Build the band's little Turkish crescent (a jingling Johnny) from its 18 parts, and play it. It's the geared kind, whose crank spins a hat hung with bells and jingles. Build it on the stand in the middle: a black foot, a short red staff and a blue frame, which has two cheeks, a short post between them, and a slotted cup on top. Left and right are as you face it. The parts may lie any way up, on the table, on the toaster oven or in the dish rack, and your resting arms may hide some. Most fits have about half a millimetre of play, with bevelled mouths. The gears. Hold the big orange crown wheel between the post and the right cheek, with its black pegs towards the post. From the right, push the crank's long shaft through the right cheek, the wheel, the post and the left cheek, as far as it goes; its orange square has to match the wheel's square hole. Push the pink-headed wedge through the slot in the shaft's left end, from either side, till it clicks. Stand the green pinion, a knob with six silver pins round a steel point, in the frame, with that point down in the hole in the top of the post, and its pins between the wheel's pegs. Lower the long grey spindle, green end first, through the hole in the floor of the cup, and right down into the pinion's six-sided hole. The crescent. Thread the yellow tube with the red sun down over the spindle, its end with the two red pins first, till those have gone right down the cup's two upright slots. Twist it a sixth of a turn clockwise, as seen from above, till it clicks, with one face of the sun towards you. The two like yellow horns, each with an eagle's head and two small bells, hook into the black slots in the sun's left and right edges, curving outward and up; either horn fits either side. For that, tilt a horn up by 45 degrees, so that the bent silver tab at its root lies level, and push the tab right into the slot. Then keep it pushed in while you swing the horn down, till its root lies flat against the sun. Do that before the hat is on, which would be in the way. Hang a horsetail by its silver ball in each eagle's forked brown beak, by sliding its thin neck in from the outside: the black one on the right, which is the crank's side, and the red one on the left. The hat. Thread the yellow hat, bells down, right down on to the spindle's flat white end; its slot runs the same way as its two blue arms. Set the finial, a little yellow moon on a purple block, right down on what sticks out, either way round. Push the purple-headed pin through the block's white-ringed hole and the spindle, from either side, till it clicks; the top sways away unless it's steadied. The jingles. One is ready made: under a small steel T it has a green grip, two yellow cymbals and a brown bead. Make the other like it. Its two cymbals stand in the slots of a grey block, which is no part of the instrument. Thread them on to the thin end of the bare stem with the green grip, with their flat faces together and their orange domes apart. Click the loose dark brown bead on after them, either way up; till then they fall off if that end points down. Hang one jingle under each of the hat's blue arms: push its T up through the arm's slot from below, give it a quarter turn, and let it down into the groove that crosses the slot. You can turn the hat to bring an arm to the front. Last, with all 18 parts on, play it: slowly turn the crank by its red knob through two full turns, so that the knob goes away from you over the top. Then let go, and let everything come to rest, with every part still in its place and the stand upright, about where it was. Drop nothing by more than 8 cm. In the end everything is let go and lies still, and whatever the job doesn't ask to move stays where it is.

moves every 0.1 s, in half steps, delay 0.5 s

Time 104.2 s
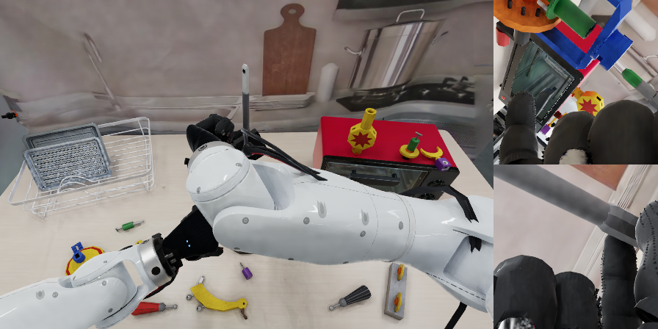C547 R498588349564551558566502425010e573581288 L487632323529584546570448550049e388582242

R499494502
R500496503
R500496503
R502496501
hold
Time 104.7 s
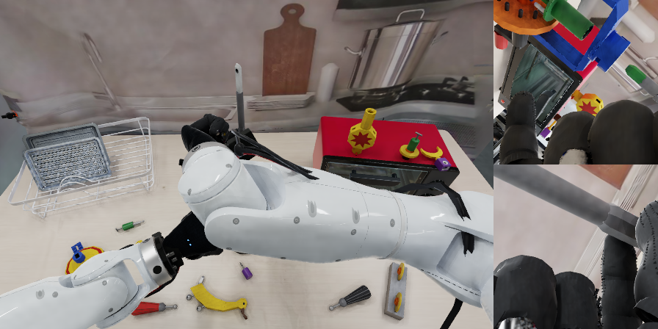C547 R496588350564549559567501426010e572580289 L487632323528584547570449550049e388582242

hold
hold
R498510499500506500493
R497522500497510500493
R496532499497510500493
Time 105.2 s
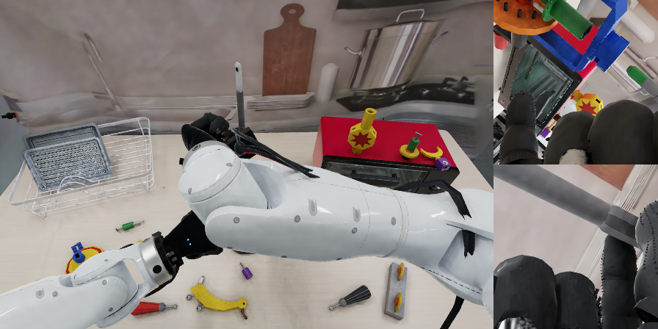C547 R496587350564549559567502426010e571580289 L487632323528584547570449550049e388582242

R498534499497512500493
R500532497498510499493
R498528499498508499493
R498526499
R498526499
R500530497
R500532497e500522487
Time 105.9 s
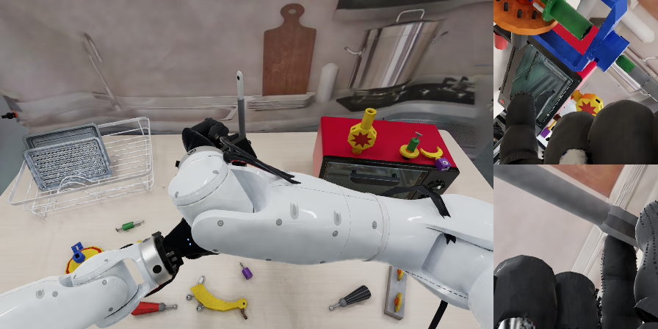C547 R496593350569551552560502420010e568582288 L487632323528584547570449550049e388582242

R501524498e499520489
R500522497
R498516499
R498520499
R498518499
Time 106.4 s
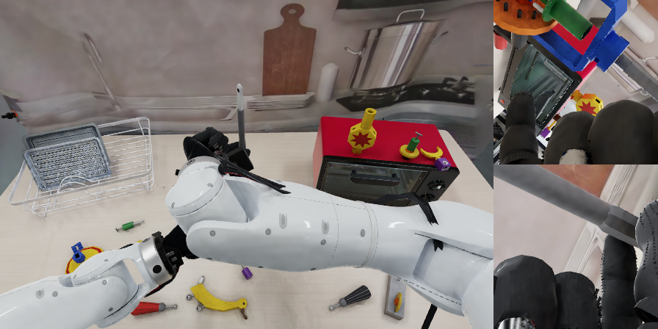C547 R496598350570550551558502419010e566584288 L487632323528584547570449550049e388582242

R500518497
R500518497
R501518498
R501512498e499514492
R501508498e498512493
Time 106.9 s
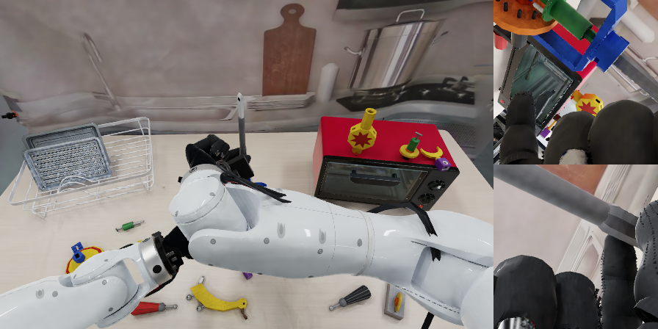C547 R496602350570551551558501419010e566587286 L487632323528584547570449550049e388582242

R500506497
hold
hold
hold
R498502499498500499522
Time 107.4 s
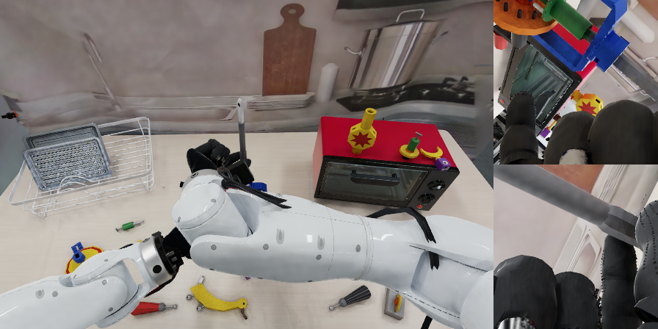C547 R496604350570550551558501419010e566588285 L487632323528584547570449550049e388582242

R498502499498500499522
R500502500500500500514
hold
hold
hold
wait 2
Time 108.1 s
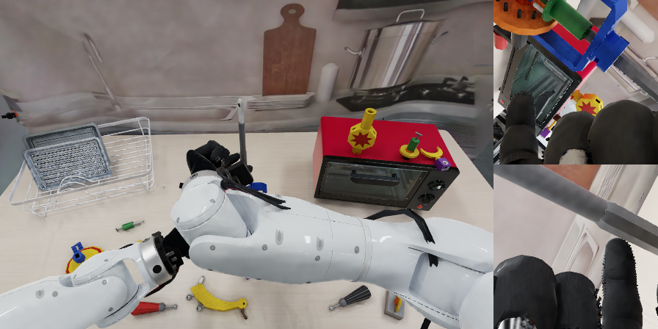C547 R496605350570551550558501419026e566589285 L487632323528584547570449550049e388582242

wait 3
R480486487
R463472473
R460464461503498510500
R474464459502498517500
R501476460505498527500
R521482463506498535500e543536465
R535490469506500538500e556538458
R535492469505500539500
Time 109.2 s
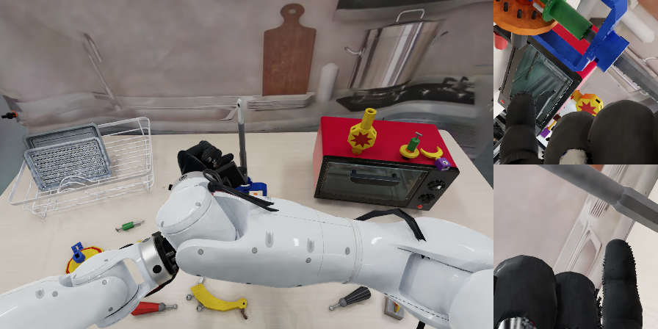C547 R492602346570550551558501419027e563590284 L487632323528584547570449550049e388582242

R535492474506500538500
R535490479507500536500
R532490485507502536500
R531490489506502538500e545518456
R531492496507504536500e542518454
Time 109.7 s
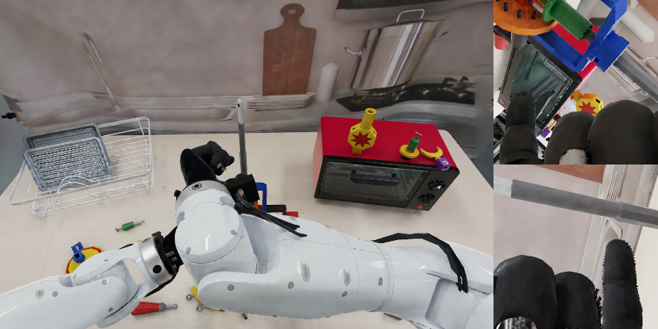C547 R496596337552566554555523420027e571596278 L487632323528584547570449550049e388582242

R533494500507506536500
R532494505507504536500
R532494508507504536500
R533496510507506536505
R531498512508506535505
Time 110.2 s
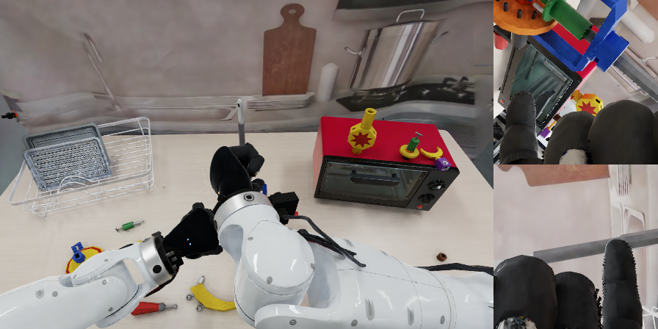C547 R504594334528576559542546421027e585599268 L487632323528584547570449550049e388582242

R530498514508506535500
R530500516508504535500
R532504518508504535500
R533506516508504535500
R532506515508504535500
